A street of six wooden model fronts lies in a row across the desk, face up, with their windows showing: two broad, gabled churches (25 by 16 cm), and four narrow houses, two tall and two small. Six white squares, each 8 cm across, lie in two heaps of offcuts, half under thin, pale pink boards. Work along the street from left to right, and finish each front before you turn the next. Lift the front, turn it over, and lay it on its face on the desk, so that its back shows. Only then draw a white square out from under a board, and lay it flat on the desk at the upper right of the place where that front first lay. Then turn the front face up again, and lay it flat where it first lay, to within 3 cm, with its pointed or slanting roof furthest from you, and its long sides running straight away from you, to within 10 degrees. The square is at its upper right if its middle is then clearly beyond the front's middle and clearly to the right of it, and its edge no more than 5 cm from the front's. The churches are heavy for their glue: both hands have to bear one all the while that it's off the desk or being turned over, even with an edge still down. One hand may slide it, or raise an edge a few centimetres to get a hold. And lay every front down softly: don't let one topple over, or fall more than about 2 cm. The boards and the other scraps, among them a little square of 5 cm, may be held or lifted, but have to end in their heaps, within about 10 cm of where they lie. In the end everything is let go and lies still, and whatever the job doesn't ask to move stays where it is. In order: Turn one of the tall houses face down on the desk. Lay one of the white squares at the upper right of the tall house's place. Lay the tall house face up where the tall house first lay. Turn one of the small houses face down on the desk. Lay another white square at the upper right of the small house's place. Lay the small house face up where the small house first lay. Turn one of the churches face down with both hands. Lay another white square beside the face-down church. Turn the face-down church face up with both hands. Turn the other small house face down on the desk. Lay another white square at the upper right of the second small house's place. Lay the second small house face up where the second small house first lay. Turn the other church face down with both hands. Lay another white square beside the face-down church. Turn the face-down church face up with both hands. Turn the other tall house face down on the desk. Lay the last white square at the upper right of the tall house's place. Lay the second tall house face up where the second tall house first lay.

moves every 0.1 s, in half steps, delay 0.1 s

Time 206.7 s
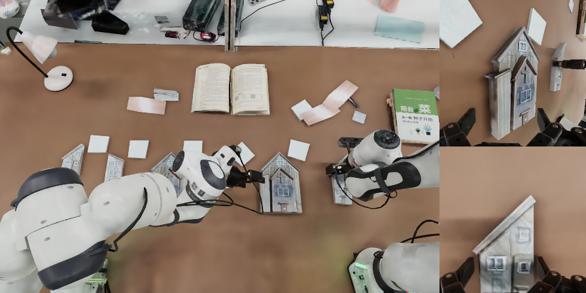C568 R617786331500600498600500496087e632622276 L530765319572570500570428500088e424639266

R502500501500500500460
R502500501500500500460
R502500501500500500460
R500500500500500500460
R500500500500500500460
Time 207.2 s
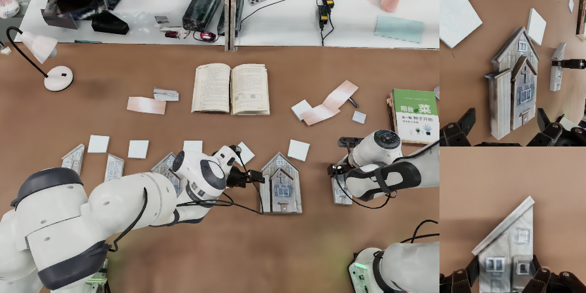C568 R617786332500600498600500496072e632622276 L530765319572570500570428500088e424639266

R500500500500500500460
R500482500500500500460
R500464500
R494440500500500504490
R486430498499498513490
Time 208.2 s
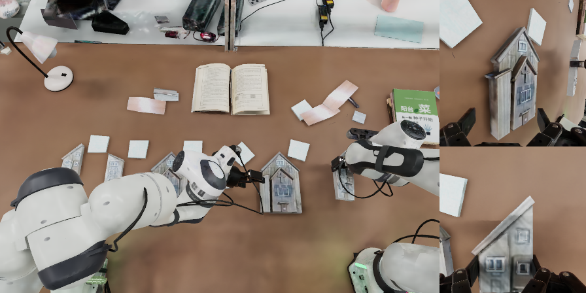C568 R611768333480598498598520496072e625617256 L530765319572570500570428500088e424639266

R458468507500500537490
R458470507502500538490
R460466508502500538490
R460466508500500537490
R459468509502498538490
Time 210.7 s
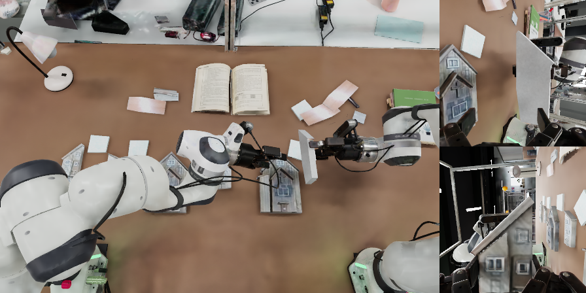C568 R567731340401490498490600499072e641631290 L548732330589546500546411500088e419636269

R475474507502500527490 L528446516499500487500
R475476507501500524490 L527446518499500487500
R477480508499502523490 L531482508500500494500
R480476507500502522490 L537510500
R482482508501502520490 L539520499
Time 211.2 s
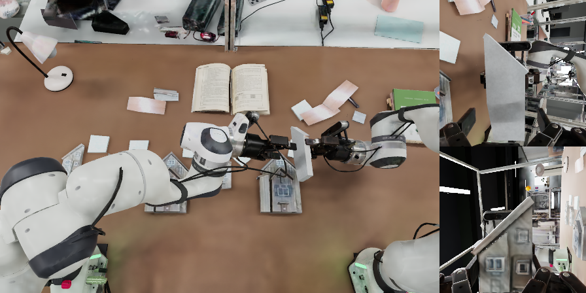C568 R561726341405469499469595499072e643637299 L555722333593537499537407500088e420636270

R491492507501502509490 L530512501
R498494504 L520504504
R501494503 L516504502
R500496500 L517506500
L513504501
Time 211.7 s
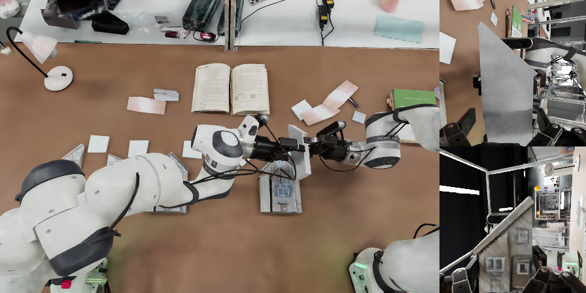C568 R559724342407464499464593500072e644640302 L562725333593537499537407500088e425641271

L511504500
R499496502 L513504501
L513506499
L509504499500500500460
L504500502500500500460
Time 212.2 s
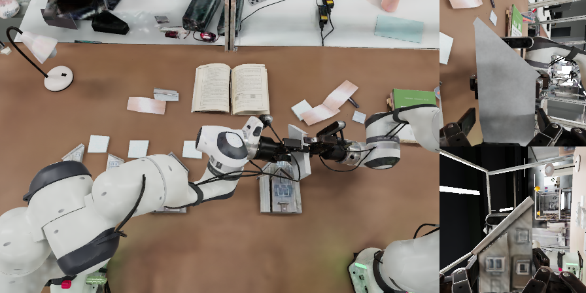C568 R559724342407463499463593500072e644640302 L565726333593537499537407500086e427644271

L501498503500500500460
L500500500500500500460
L500502500500500500460
L500502500500500500460
L500502500500500500460
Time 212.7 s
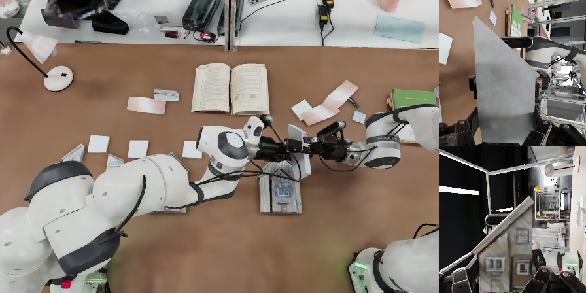C568 R559724342407464500464593500072e644640302 L565726333593537499537407500072e428644271

hold
R500500500502498501516
R500500500502498501516
R500500500500498500516
R502504501500500500510
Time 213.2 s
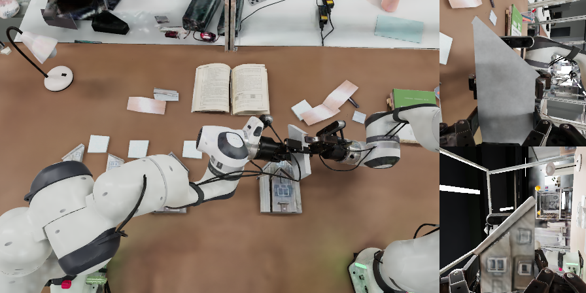C568 R559724342407463499463593500081e644640302 L565727333593537499537407500072e427644271

R517512500 L485488500
R530516501 L470480499
R537524515502502490500 L454492486499500513490
R534530529506502479500 L450506473500500526490
R521530539508500469500 L459518464500500537490
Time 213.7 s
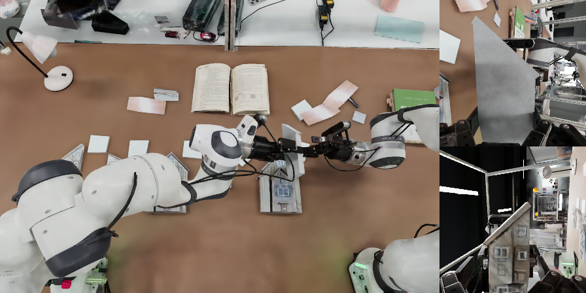C568 R565728344405467500467595502087e645641302 L559726332591542500542409500072e424640269

R513528542507500466500 L466520462499500539490
R508530544508500464500 L468526468501500541490
R508530544510500465500 L470526468501500539490
R508530549510500465500 L469524466501500539490
R509532547508500464500 L467526465501500539490
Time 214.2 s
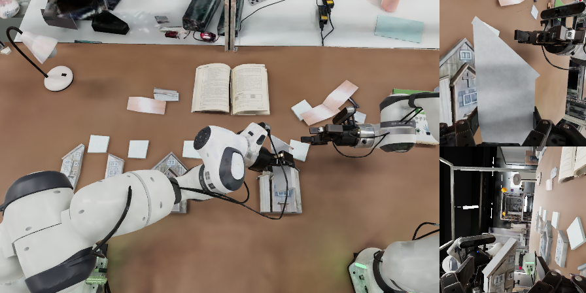C568 R568735356400498499498599511087e642634295 L550733323571571500571429499072e421636262

R509532547509498463500 L466526462500500537490
R509530547509498463500 L466526462499500534490
R508530549508498464500 L466528462501500530490
R509532547508496464500 L469528466502500527490
R511532548508496464500 L469528464501500520490
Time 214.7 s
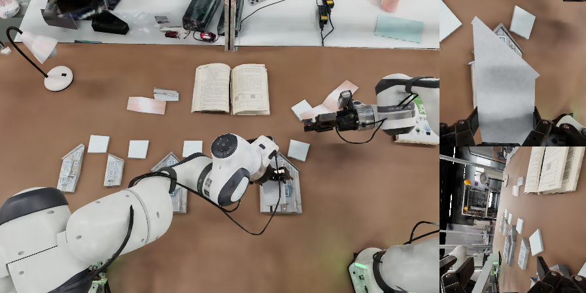C568 R571743368405531499530593520087e636631292 L542741312546589499589454499072e421635255

R512528550509496463500 L469528464501500518490
R511530548509496463500 L469528464501500513490
R511530548508496464500 L470526462501500513490
R510530549508494464500 L467528463501500513490
R514532551506494464500 L467524463501500513490
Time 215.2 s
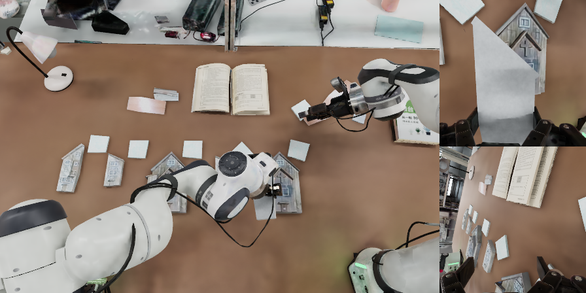C568 R573751381420560499558576529087e631631292 L534749302532595500595468498072e421635249

R511530552506494464500 L468524461502500512490e489492491
R512530550506494464500 L466526460502500512490e490492494
R512530550506494464500 L467526463500500511490
R514530551506494464500 L470526462499500513490
R514530551504492463500 L470526462501500513490
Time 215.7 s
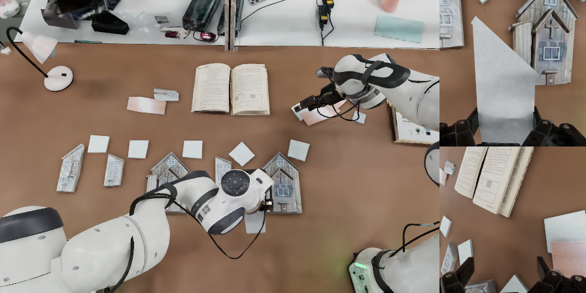C568 R576759393444583499577552538087e625635297 L525757292521598499598479498072e420634246

R513530553504492463500 L472526463501500513490
R512528555504492463500 L470528462502500512490
R513528553504492463500 L469528464502500512490
R513526553502492462500 L469528464502500512490
R513526553502492464500 L471530465501500513490
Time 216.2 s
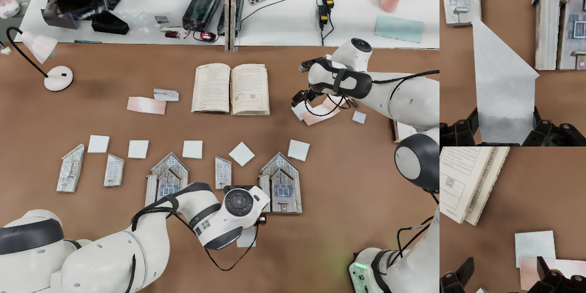C568 R579766405475597499586523546087e616644304 L517764282509600500600491498072e420635241

R513526553502492464500 L475536471502500512490
R515526554502492464500 L479540472501500509490
R507512535502496479500 L483548478500500506490
R501500513500500494500 L491552485500500504490
R506494500 L500550496
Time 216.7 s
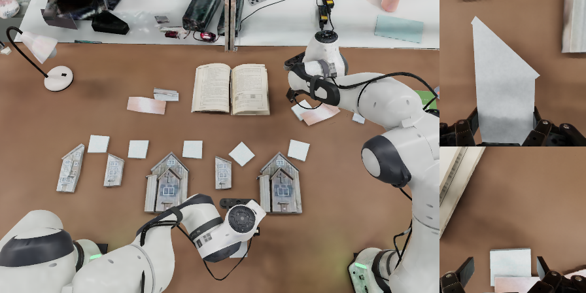C568 R581773416500600500585500552087e607656310 L511775274500600500600500499072e423638237

R502496501 L505544498
R497500503 L504530500
L503522499
L503514497
L504510500
